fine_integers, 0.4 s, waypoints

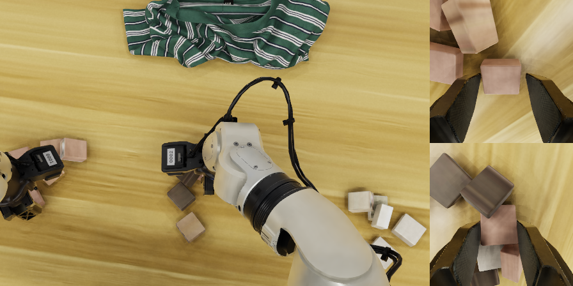R 311 24 23, 12 21 -97, 98 16 15, 32. L 230 265 18, 3 -2 -100, -77 -64 -1, 44. Camera 93 -19 774, 32 5 -95, 16 -99 0
31104,2379,2331,-19772,-23568,-3656,3162,23025,26477,1836,28396,-13281,495,4370

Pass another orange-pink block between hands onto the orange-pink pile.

28569,1426,3623,-19689,-23530,-3609,0,23035,26041,5499,28084,-13325,1802,4440
